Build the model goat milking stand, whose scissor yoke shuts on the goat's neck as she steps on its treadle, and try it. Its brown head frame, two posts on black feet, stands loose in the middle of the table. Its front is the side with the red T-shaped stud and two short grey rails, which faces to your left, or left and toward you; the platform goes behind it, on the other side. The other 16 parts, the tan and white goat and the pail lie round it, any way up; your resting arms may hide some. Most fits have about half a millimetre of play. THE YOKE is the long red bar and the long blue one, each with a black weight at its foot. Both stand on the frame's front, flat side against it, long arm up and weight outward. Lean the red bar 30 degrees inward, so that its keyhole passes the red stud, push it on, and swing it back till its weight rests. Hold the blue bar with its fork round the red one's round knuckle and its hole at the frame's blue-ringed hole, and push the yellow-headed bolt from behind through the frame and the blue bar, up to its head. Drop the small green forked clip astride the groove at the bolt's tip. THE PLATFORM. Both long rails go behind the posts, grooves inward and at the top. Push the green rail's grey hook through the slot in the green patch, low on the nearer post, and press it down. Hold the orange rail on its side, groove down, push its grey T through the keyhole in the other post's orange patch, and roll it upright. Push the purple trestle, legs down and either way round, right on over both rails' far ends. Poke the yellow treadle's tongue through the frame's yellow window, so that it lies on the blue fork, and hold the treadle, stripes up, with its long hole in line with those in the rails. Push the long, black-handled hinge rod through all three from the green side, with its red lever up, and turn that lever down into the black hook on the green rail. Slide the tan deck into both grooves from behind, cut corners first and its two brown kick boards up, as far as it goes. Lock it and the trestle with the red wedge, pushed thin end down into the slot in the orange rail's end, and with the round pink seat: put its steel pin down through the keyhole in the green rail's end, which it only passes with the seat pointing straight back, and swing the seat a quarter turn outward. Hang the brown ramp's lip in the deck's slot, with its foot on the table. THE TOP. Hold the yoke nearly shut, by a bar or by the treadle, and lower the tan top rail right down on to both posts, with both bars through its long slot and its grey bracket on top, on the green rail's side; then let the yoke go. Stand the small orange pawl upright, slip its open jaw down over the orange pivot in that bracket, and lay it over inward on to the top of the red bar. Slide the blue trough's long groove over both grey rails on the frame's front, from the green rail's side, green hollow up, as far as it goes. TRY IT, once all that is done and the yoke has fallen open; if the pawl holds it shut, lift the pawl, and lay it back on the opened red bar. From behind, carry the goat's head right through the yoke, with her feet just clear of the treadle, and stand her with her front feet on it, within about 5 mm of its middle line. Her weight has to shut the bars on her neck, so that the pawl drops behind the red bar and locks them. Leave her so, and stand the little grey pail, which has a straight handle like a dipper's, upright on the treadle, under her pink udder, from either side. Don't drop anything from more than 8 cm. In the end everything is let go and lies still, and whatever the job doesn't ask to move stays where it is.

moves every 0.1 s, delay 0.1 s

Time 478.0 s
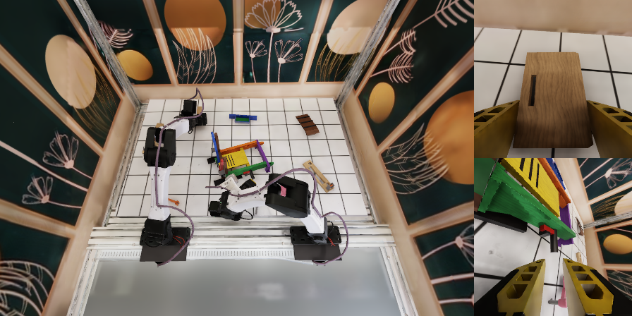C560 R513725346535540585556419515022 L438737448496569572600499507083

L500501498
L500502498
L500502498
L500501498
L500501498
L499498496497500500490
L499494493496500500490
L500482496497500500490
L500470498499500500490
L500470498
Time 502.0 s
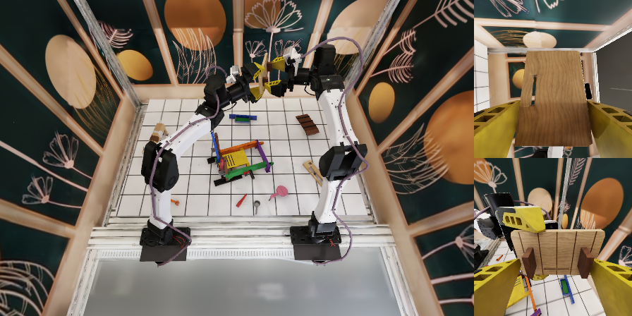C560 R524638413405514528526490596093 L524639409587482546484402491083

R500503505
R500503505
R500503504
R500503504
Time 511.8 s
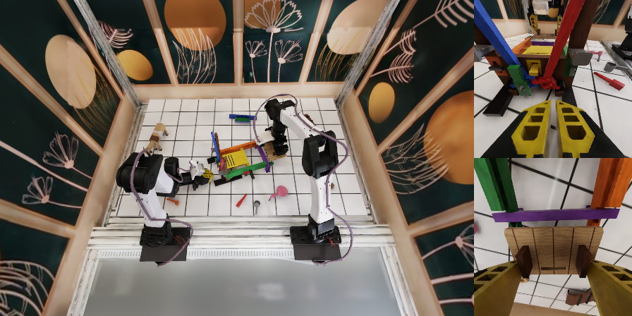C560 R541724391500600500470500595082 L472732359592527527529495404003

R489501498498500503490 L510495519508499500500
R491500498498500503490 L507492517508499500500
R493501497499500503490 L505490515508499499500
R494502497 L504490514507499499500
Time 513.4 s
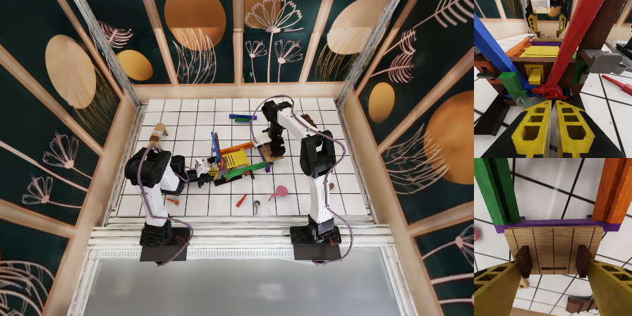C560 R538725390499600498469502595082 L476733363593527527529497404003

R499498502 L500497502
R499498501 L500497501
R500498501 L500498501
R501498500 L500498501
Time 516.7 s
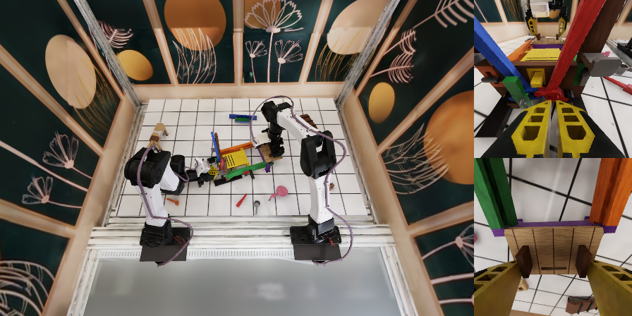C560 R537726390498600500470499595082 L477732364593526528529500404003

R490499496
R489500496
R489501497
R490501496
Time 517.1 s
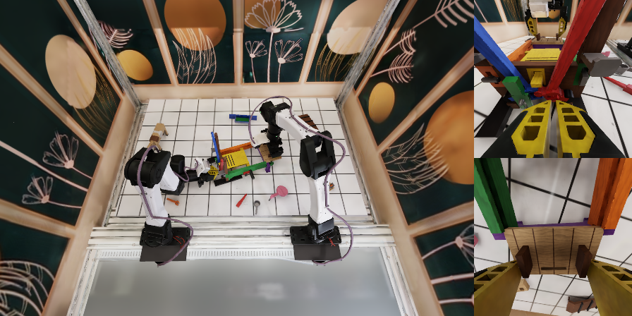C560 R536726390499600501471499596082 L477732364593526528529500404003

R491501496498498502490
R491500496498498502490
R492500497498498502490
R492500497498498502490
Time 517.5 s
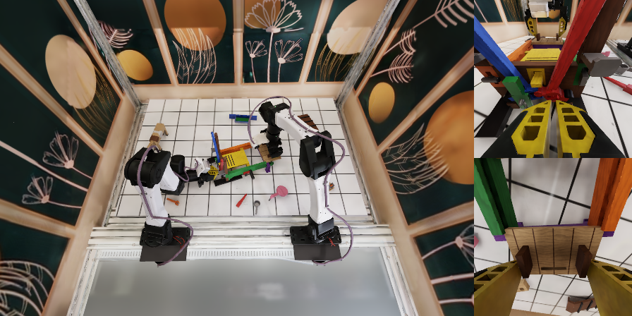C560 R536726390499600501471499596082 L477732364593526528529500404003

R492500497498498502490
R492500497498498502490
R493500497498498502490
R496500498
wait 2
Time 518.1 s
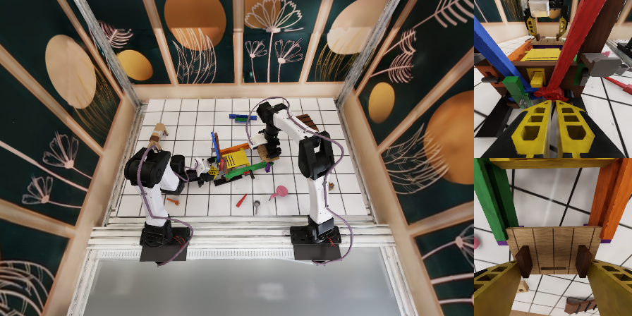C560 R534726389498600501469499595082 L477732364593526528529500404003

hold
hold
hold
hold
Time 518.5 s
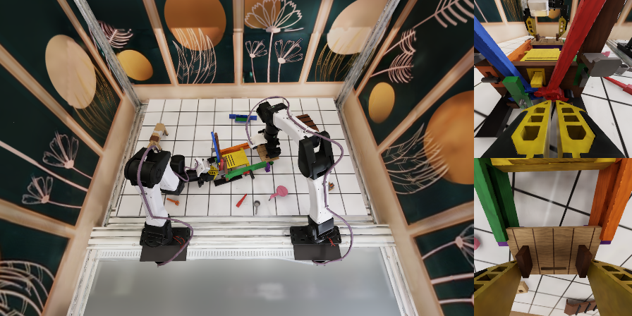C560 R533726389498600500469499595082 L477732364593526528529500404003

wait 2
R499500499501502498490
R498499499503503495490
R496499497503503496490
R494499496502503496490
R492499496502502497490
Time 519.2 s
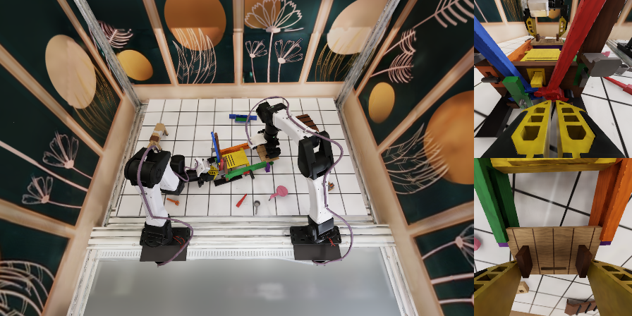C560 R533726389498600500470499595082 L477732364593526528529500404003

R492498495502501497490
R491498496502501497490
R490498496502501497490
R490499497502501498490
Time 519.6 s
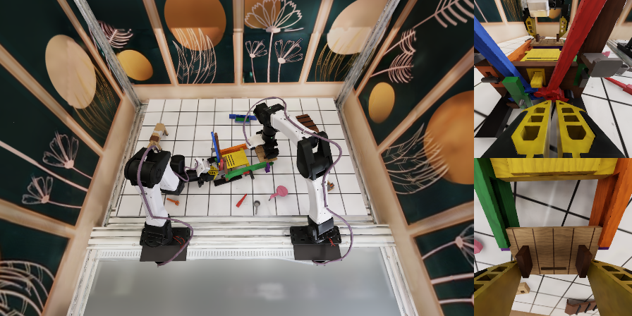C560 R531725388499600500470499595082 L477732364593526528529500404003

R489499498502501498490
R490500498
R493500499
R495500499
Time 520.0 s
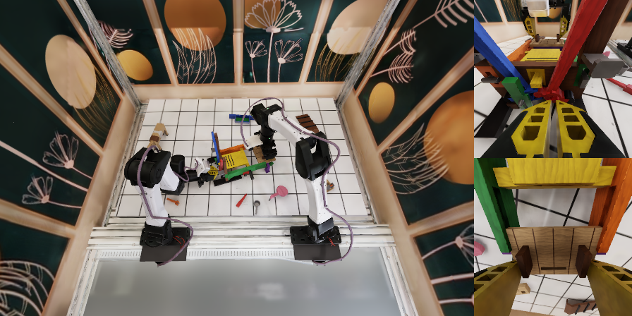C560 R529725387500600501469499595082 L477732364593526528529500404003

R497499500
R497499500
R497499500
R497499500
R498499501
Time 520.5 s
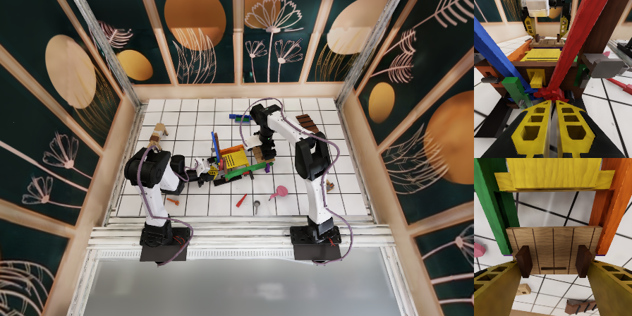C560 R528725386500600501470499595082 L476732364593526528529500404003

R501499502
R502499503
R503499503
R503499503
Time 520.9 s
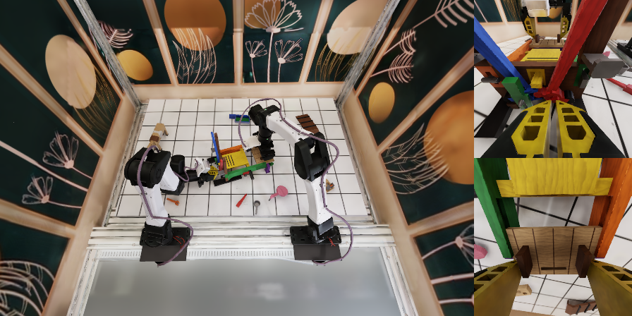C560 R527725386500600501470499595082 L476732364593526528529500404003

R503500503
R502500503
R502499503
R502499503
R502500503
R501499502
R501499502
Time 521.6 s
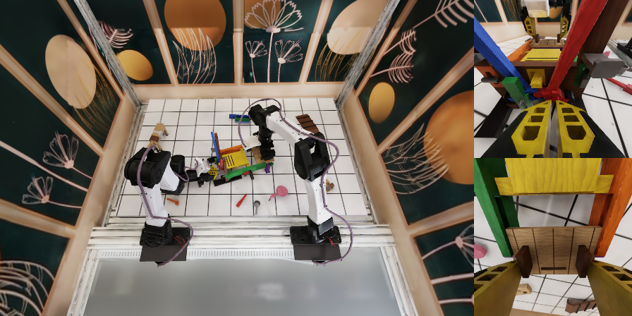C560 R528725386501600501470499595082 L476732364593526528529500404003

hold
R499500500
R498500499500500501490
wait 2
R499500499500500500514
R499500499500500500512
R499500499500500500511
R499500499
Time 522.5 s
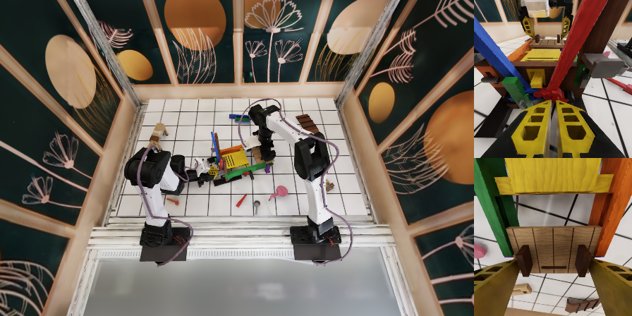C560 R528725386501600501470499595092 L476732364593526528529500404003

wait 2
R500500498
R501500497499500500500
R502494495498500499500
R502489494
R498483495498498501500
R494479496498497504500
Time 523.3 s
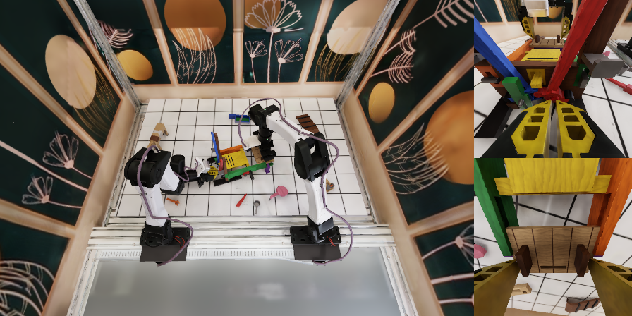C560 R527725387501600502470498595092 L476732364593526528529500404003

R501483498496496512500
R508489499493494520500
R517492500491495525500
R526493502491497527500
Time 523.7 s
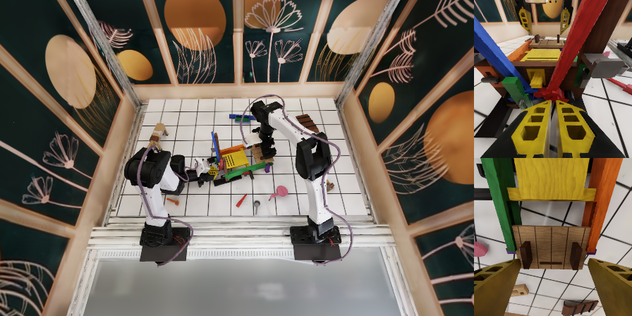C560 R528722387492600499468498595092 L476732364593526528529500404003

R527495503492498526500
R525496503493499525500
R515496501496499517486
R507498498497500510486
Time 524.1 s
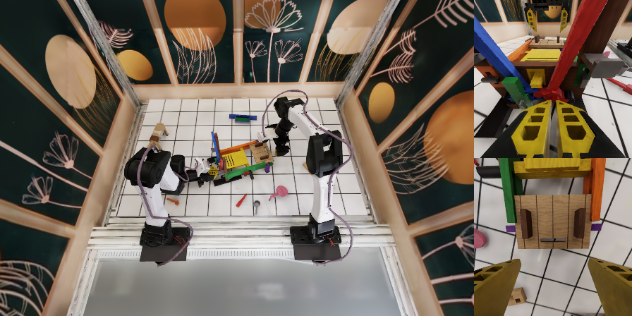C560 R539722390473596494472498596089 L476732364593526528529500404003

R499499495498499506492
R495499493498498505500
R495499494498498505500
R495498495498498505500
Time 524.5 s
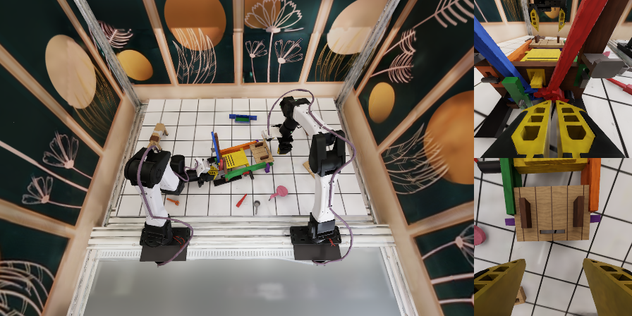C560 R542722391470595493473498596079 L476732364593526528529500404003

R495498495498499505500
R495498495498499505500
R497498495498499504500
R498498496499499503500
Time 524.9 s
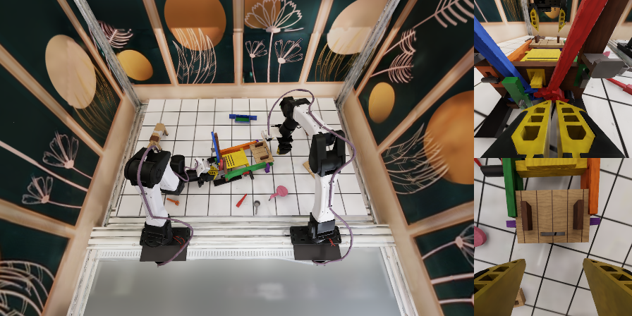C560 R541722391468594493472498596079 L476732364593526528529500404003

R500498497
R500499498
R501498499
R501498499
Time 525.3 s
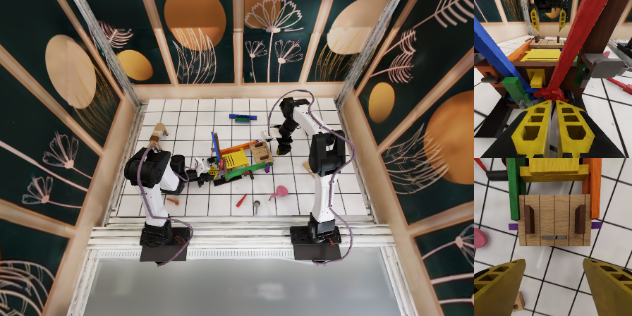C560 R540722390466594491471498596079 L476732364593526528529500404003

R501498499
R501498500
hold
hold
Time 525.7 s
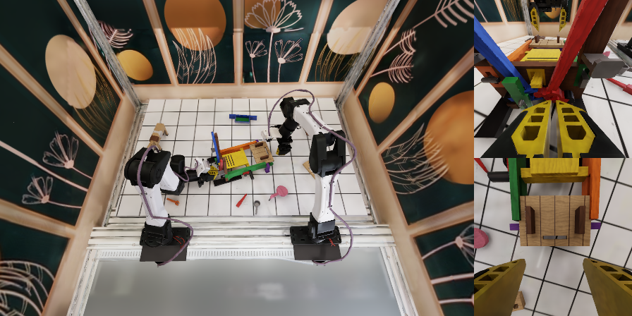C560 R540722390466594492471498596079 L476732364593526528529500404003

hold
R500507503501500500500
R499513507502499501500
R500519507
R500522508
R500523507501500501500
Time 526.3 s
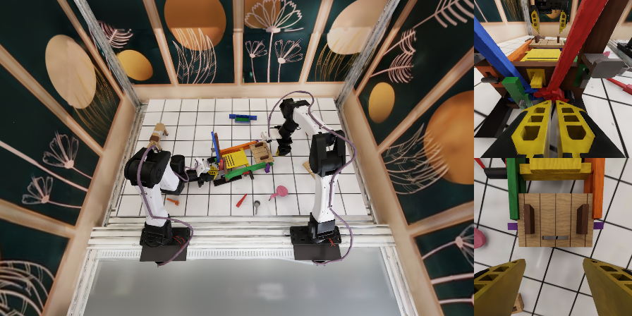C560 R540724389466594492470498595079 L476732364593526528529500404003

R499521507
R499521506
R499522504499501500500
R499520503
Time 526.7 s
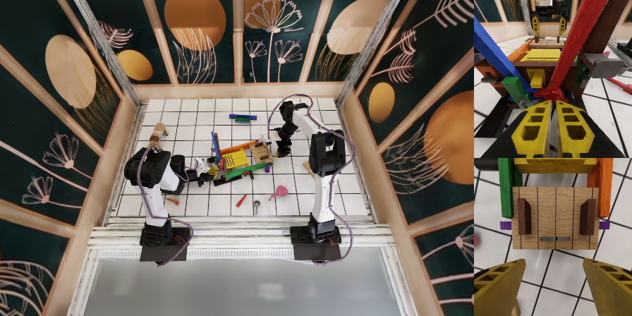C560 R540727390465594492470497595079 L476732364593526528529500404003

R499516504
R496515502
R493514501497502500500
R491514500
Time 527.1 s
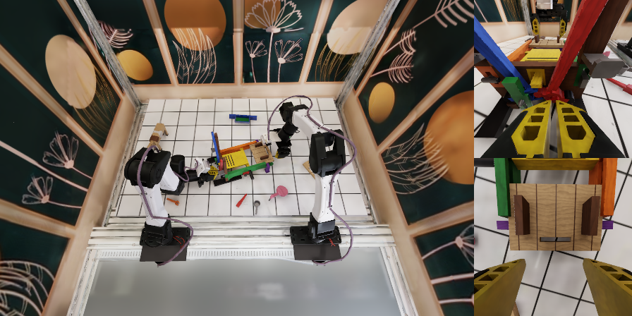C560 R540728390465594493470496595079 L476732364593526528529500404003

R490513500
R489513499
R489513499
R490513499
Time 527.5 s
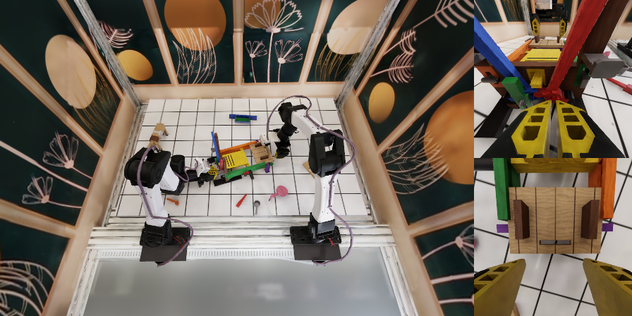C560 R538728389465594493471497596079 L476732364593526528529500404003

R490512499
R490512500
R490511500
R486511499
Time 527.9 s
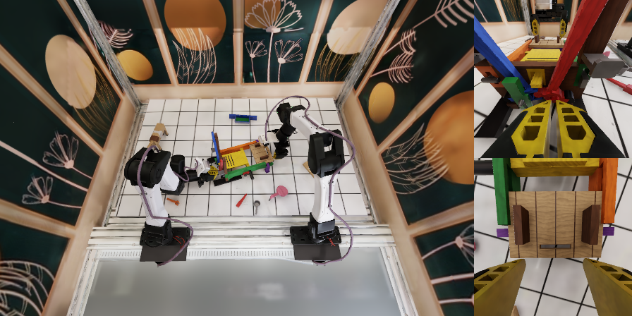C560 R537729389465594492471497596079 L476732364593526528529500404003

R482511498
R479511497
R480511496
R484511497
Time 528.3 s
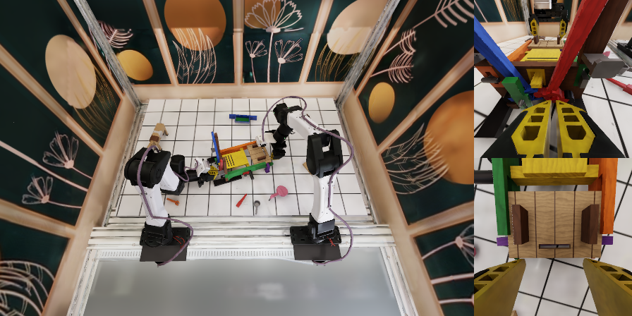C560 R534729388465594492471497596079 L476732364593526528529500404003

R488510498
R490509500499501500500
R490508500
R491508500
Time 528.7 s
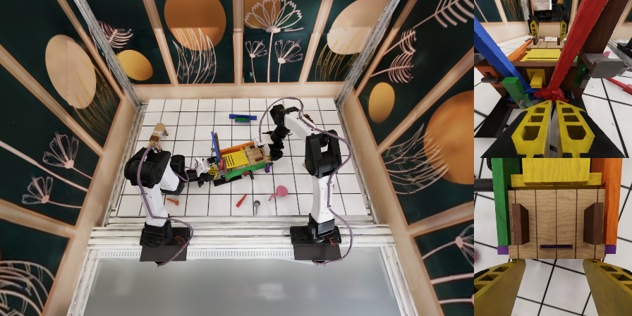C560 R531729387466594491471498596079 L476732364593526528529500404003

R492508501
R494508501
R494508501
R494508502
R494508502
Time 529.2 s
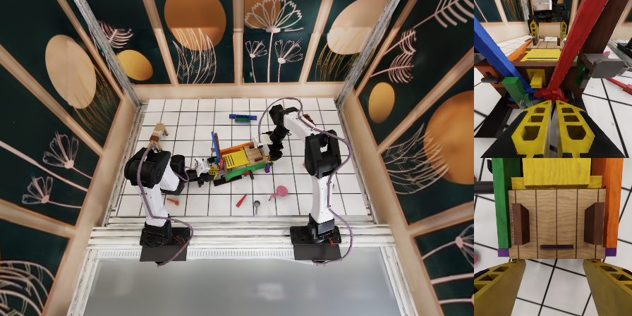C560 R530729386466594491471498596079 L476732364593526528529500404003

R495508501
R497508501
R499507500
R499507500
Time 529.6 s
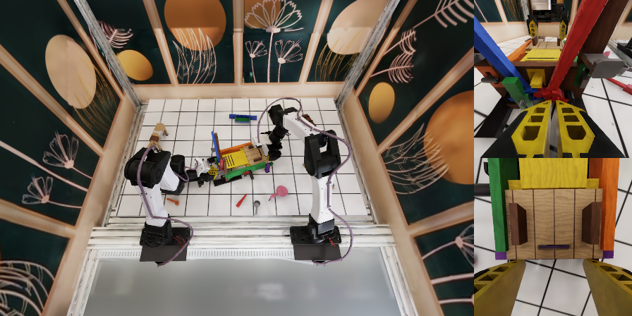C560 R530729387465594492471497596079 L476732364593526528529500404003

R499507500
R499507500
R499507499
R499507499
R499507498
R499507499
R499507499
R499507498
R503506499498499500500
R507507499497498499500
R509499497497498499500
R510491497496499499500
R511483501498499499500
R510476505500499500500
R509476504
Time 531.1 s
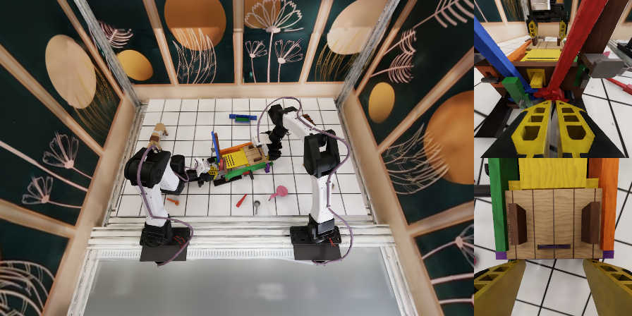C560 R529729387465593491471498596079 L476732364593526528529500404003

R510482501
R512487497
R512488497
R511489498
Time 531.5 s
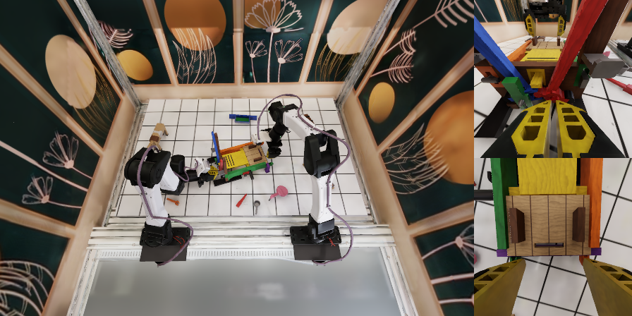C560 R529726389465593493471497596079 L476732364593526528529500404003

R511488498
R509490498
R506493497
R503494497
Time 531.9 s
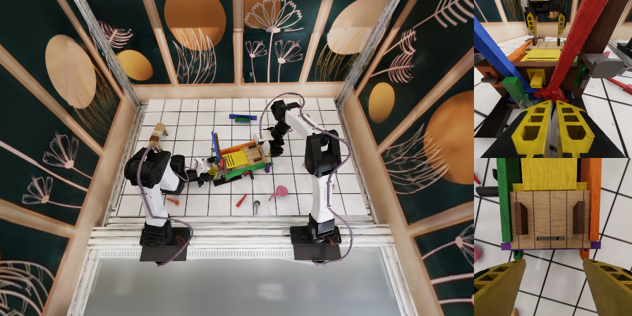C560 R531725389465593491471498596079 L476732364593526528529500404003

R501495499
R500495501
R500496501
R500497501
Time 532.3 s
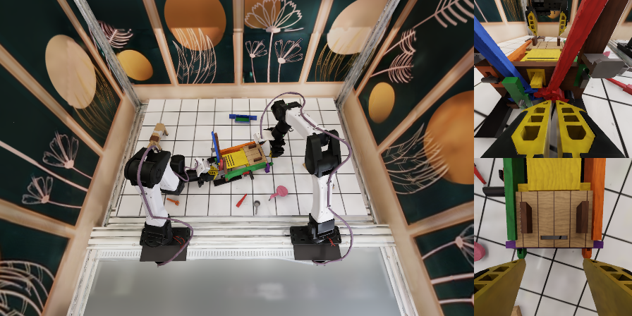C560 R532724388465593490470499595079 L476732364593526528529500404003

R500497501
R500497501
R500497501
R500498501
R500498501
R500498501
R500498501
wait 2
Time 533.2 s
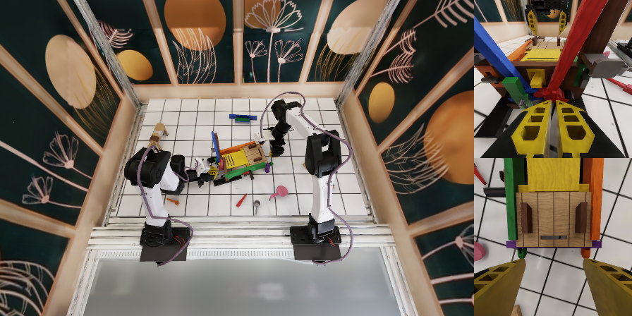C560 R532724388465593491470498595079 L476732364593526528529500404003

hold
hold
R507487498498509497500 L494502491498502500500
R514473495495517494500 L489504483496505500500
R529454494497531492500 L478499478498506500500
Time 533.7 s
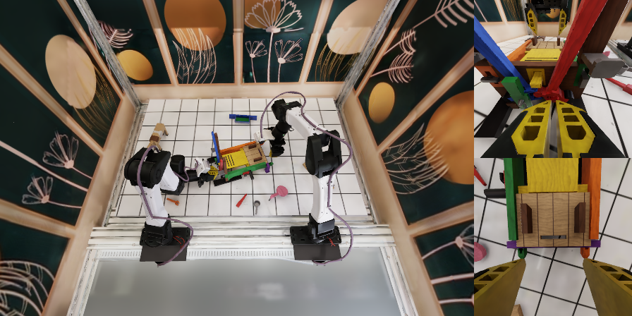C560 R532723388465593491471498596079 L476732364593526527529500404003

R542441494500542490500 L469495475499505500500
R550442488501549491500 L471499476499505501500
R552451483501552492500 L479507477497506502500
R551469477498554494500 L482509477495507501500
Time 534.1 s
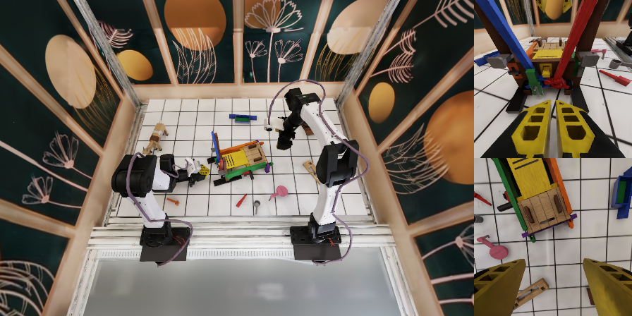C560 R544702387468594510511493599079 L466729362592527529529504404003

R550480476497554496500 L480502480495506500500
R549486476498555498500 L478488484497505499500
R548486477501555500500 L480480482496505497500
R545487477504555502500 L486474479490505497506
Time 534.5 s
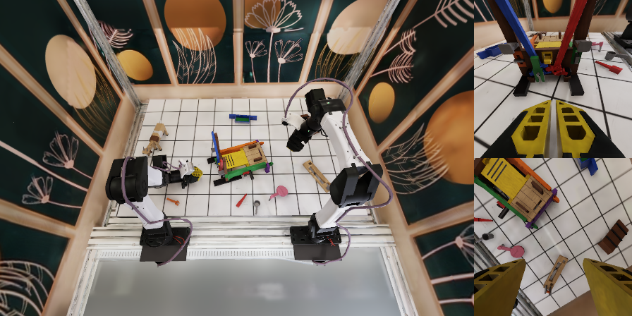C560 R559691376478595524559493580079 L458729361591531528528504404003

R544489478505555503500 L491469476483503496506
R542492480508554504500 L502463471471503499508
R541494483510554505500 L509459468461503503505
R537498485511550506500 L520463462453504512508
